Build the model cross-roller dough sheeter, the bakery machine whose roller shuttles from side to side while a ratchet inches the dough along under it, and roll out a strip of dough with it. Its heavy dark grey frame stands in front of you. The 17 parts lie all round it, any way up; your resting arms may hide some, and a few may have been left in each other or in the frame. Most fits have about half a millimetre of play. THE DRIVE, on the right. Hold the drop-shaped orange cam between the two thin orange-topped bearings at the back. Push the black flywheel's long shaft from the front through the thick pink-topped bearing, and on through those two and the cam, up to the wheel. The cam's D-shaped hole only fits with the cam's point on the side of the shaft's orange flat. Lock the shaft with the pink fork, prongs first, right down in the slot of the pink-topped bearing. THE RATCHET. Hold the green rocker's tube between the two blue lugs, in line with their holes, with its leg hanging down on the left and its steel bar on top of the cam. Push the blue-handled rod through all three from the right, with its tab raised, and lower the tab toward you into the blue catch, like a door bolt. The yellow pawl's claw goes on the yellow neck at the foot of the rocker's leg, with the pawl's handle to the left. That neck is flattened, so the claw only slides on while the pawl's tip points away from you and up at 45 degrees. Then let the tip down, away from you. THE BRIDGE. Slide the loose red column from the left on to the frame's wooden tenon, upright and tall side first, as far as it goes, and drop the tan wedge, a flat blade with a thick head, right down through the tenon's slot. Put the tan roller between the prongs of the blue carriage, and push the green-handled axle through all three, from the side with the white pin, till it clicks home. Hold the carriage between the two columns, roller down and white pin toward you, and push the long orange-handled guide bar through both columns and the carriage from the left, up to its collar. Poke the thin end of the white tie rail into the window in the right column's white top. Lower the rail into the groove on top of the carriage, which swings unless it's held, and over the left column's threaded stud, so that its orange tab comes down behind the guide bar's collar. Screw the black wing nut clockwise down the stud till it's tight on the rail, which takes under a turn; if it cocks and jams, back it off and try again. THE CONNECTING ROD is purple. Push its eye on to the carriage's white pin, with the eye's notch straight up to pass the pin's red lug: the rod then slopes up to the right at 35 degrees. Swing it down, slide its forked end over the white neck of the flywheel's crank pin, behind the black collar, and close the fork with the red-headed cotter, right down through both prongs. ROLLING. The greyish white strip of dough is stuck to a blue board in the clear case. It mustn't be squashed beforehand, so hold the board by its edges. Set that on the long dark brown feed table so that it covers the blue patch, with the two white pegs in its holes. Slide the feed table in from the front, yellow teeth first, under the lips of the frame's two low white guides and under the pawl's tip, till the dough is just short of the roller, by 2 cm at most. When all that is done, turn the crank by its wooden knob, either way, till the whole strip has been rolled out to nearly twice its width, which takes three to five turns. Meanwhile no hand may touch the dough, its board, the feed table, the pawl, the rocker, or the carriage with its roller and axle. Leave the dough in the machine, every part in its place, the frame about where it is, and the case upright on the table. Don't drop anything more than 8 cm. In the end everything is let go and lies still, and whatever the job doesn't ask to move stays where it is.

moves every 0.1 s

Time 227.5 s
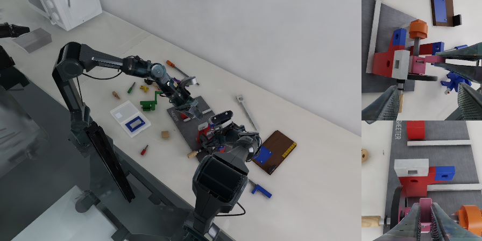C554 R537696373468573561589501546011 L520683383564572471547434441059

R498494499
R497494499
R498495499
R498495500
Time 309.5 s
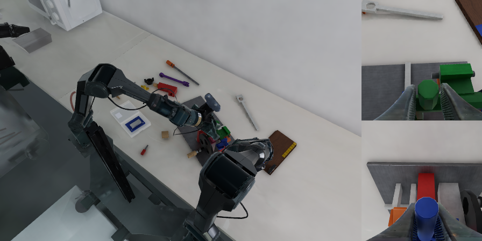C554 R551707361480585548412505453017 L540697384563570533547499412026

R501500501506500488490
R501500501506500488490
R501500501507500488490
R501500501507500488490
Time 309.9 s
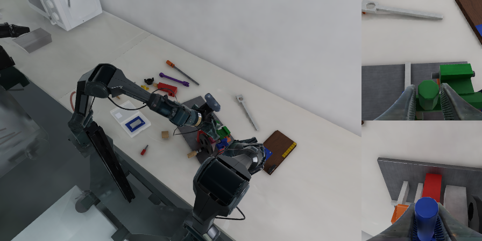C554 R552707361490584554413519454017 L540697384563570533547499412026

R501500501506500488490
R500500501504500491490
R500500501502500495490
hold
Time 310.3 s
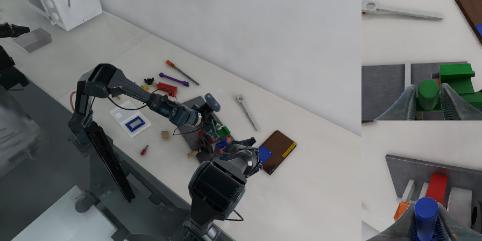C554 R552706361496582557415527455017 L540697384563570533547499412026

hold
hold
R501500500500500499514
R502500499499500499514
R502500499499500499511
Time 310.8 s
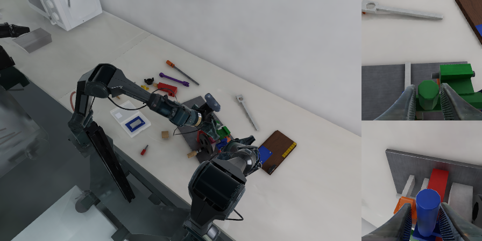C554 R551705362496581558415528455029 L540697384563570533547499412026

R504503495
R504505493
R504505493
R505505493
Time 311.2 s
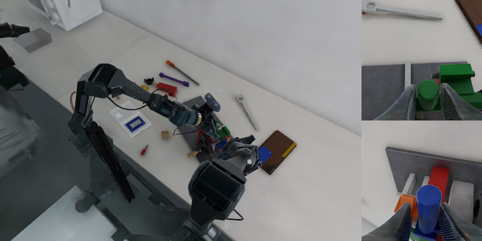C554 R551705363495581558415527455029 L540697384563570533547499412026

R505505493
R503504495
R503503495
R502503496
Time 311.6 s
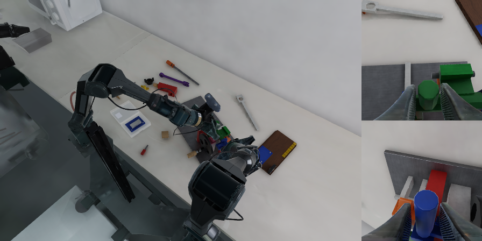C554 R551706362495582557416527454029 L540697384563570533547499412026

R502502498
hold
hold
hold
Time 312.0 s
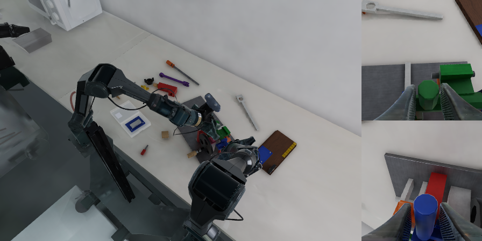C554 R551706361496582557415527454029 L540697384563570533547499412026

hold
R501489492 L491492496500500500510
R501479485 L483484492500499500510
R501471480500498499500 L476479493499500501506
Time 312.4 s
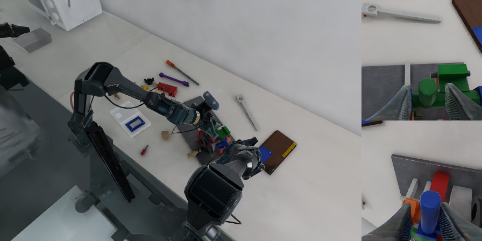C554 R553703358498582557415529456029 L539692383564569532546498411035

R498469480500495498500 L472480495498500501500
R499475486499492495500 L471492512495500502500
R501481491499489491500 L473503525492500501500
R503485494498488490500 L476511534490500501500
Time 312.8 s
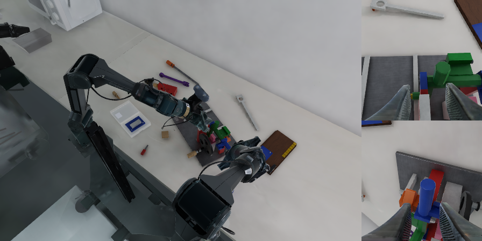C554 R553696353499583556420533449029 L530688387564572528547492412036

R504487496498487488500 L477513536488500498500
R504488497498487488500 L476513533488500497500
R504489498498486488500 L475513531488500495500
R502491499499489491500 L483510521492500496500
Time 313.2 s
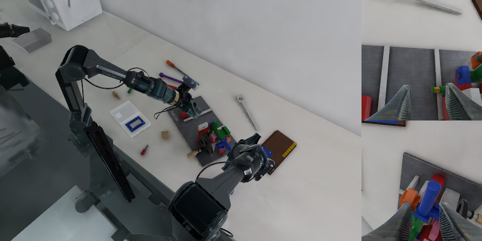C554 R555693352502584554432540439029 L521692400566573520548479415036

R501491500499489491500 L481510519492499495500
R502491499498488490500 L478511520492498494500
R503490499498487488500 L472513525491497492500
R502491500499489490500 L479510519494497494500
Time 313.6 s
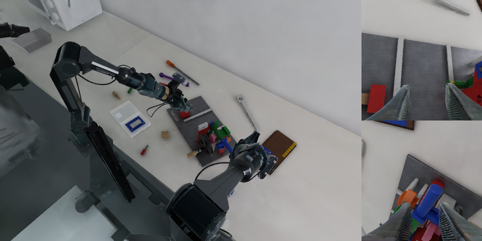C554 R556692350505585552442545432029 L514696407570570516549469419036

R502491501499489490500 L479509518495496493500
R503490501498488489500 L476510519495495492500
R504489501498486488500 L470512522495494491500
R502490501498489490500 L477510516496495493500
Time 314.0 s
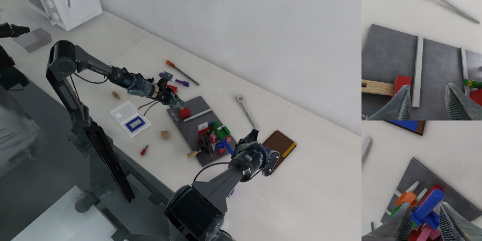C554 R558690350508586551454548425029 L505699414574565517552461424036

R502490501498489490500 L477510516498493494500
R502490501498488489500 L474511518500490494500
R503489501498486488500 L469513523501487493500
R502491502499489491500 L476510518501490495500
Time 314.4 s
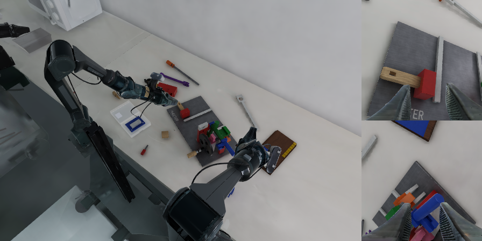C554 R559689349512586550467551420029 L496703420576560525557457430036

R503490501498488490500 L477510519502489496500
R503488501497487488500 L474512521504487498500
R504487501497486487500 L472514522505486499500
R505486501497485485500 L469517525506483502500
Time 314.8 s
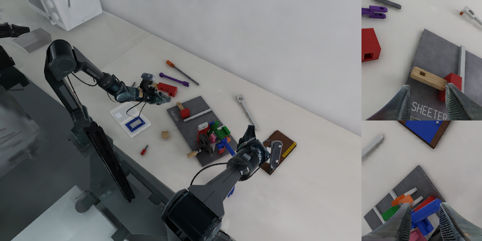C554 R561687349516586549482551416029 L489705426574556537565457437036

R506486500496483484500 L467519527507481504500
R504487501497486487500 L473517522505485504500
R505485501496485486500 L473516522506484506500
R506484500496483484500 L472516522507483508500
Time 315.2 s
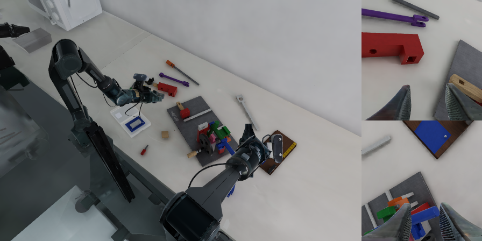C554 R563684348521585548502548412029 L480709435563555554577464448036

R508482499495481481500 L468517524509480510500
R508480499494480480500 L466517523509479512500
R509478499494480480500 L467514520509479512500
R508478499494480480500 L467512518509479513500
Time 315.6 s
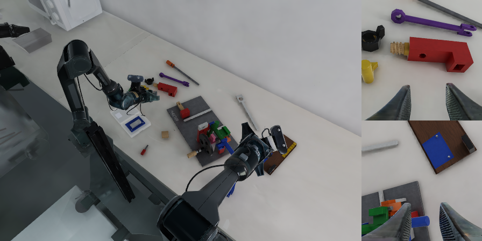C554 R566679347528584547528540413029 L470713442542555572591478465036

R508477498493480480500 L469509515509479512500
R509476498493480480500 L470507513509479512500
R509475498493481479500 L473505508508481511500
R508475499493481480500 L475504505506483511500
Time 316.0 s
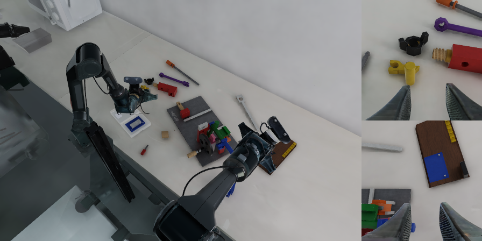C554 R569673346535581548553525419029 L461715446518552584598491485036

R505481500495487485500 L483503502504489508500
R505482500496488487500 L490503500502494505500
R504482500496490488500 L497502499502498503500
R504481501496489488500 L500502498
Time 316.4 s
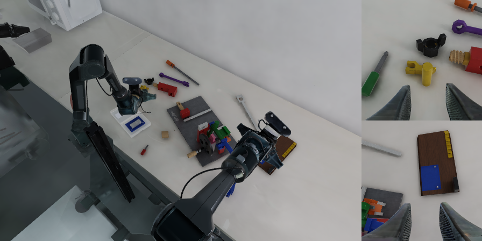C554 R571669346540578548565513425029 L458715447509550586600495492036

R504483501497491490500 L500502499
R503485501497492491500 L499502499
R502486501497493491500
R503485501497493491500
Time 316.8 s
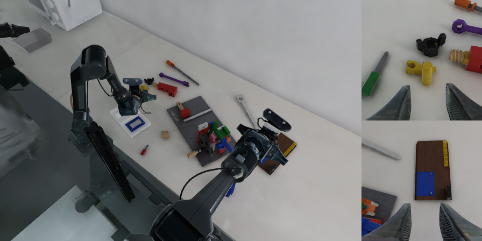C554 R572666345543576548571505429029 L458715447509550586600497492036

R503484501498493491500
R501487502499494493500
R500490502499496495500
R500492502500497497500
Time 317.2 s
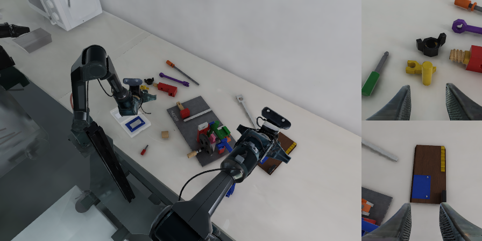C554 R573665345544575549574500433029 L458715447508550586600497492036

R500492502500498497500
R499492502
R499493503
R499494502
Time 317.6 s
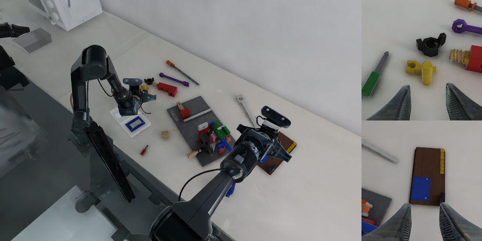C554 R573664345545574549575498434029 L458715447508550586600497492036

R499497501
hold
hold
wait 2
L501505508
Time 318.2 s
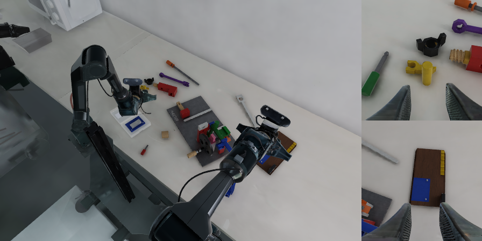C554 R573663346545574549575498434029 L458716447508550586600497492036

L502510517
L503508516
L504508516
L504507516
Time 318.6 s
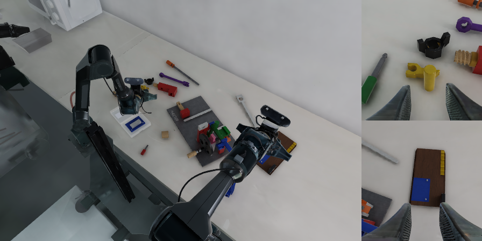C554 R573663346545574549575498434029 L458719451508550586600499492036

L504507516
L504506515
L504505513
L503504511
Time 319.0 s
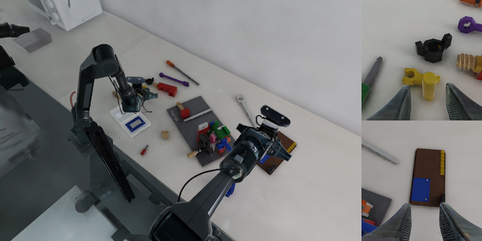C554 R573663346545574549575498434029 L459721455508550586600498492036

L502503511
L502502508
L502502508
L502502509
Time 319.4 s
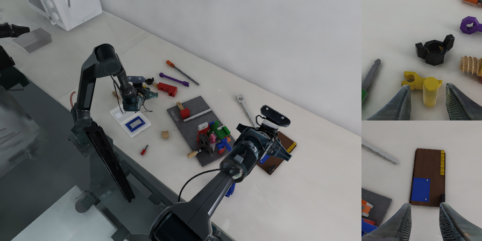C554 R573663346545574549575498434029 L459722457508550586600498492036

L502501508
L502500506
L502499504
L501499503
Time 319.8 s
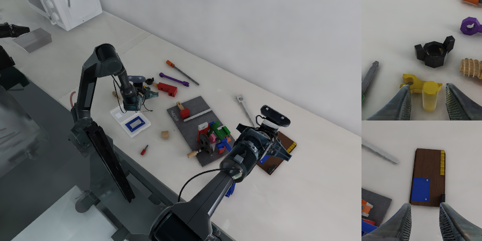C554 R573663346545574549575498434029 L459723458508550586600498492036

L501499503
L501499503
L501500502
hold
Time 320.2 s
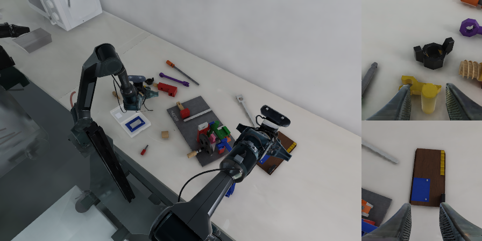C554 R573663346545574549575498434029 L459723458508550586600497492036

hold
hold
hold
L500499500500500500463
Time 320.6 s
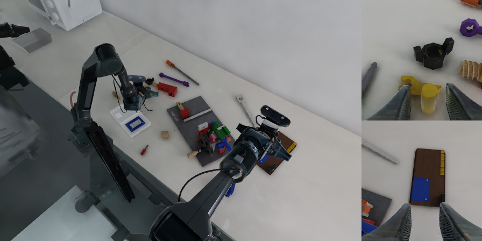C554 R573663346545574549575498434029 L459723459508550586600497492029

L500500500500500500463
L500500500500500500478
L500499500500500500488
L500500500500500500488
L500500500500500500488
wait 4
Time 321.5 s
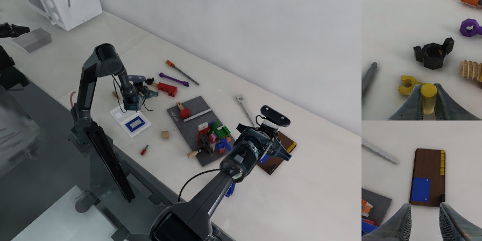C554 R573663346545574549575498434029 L459723459508550586600497492013

R492507509500497504530 L500489500
R484514518500495508530 L499478500
R477521525500493512517 L506474496498503497490
R473527529499493515500 L510477491496505496490
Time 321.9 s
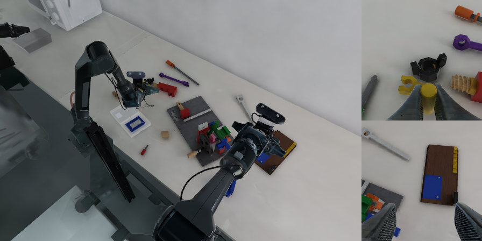C554 R568666351538577552578504438059 L461716459511549587599494490012

R474527527499493515500 L512483488494506495490
R473528527499494515500 L514488484492507493490
R473529527499494515500 L519491479490509492490
R474528527499495515500 L520493477490510491490
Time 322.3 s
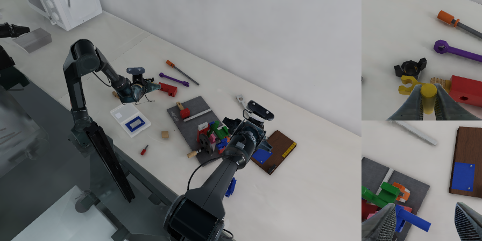C554 R559674359522582553581516443059 L466710456521553582598484485012

R474528528499496515500 L522493476489511490490
R474528529499496515500 L523494475489511489490
R475525529499496514500 L522495475489510490490
R476523531500496514500 L522496474487509490490
